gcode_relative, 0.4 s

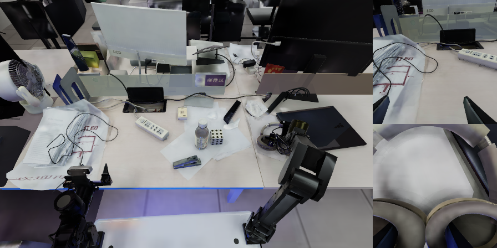R 363 -518 40, 49 -19 -85, -39 -92 -1, 52. L 245 311 132, 99 4 -15, 2 -100 -8, 88. Camera -79 -62 794, 62 -1 -79, -5 -100 -2

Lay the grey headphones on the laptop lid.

T1 G91 G1 X0.9 Y-0.1 Z18.1 A0.0 B-0.1 C-0.1 S10.9
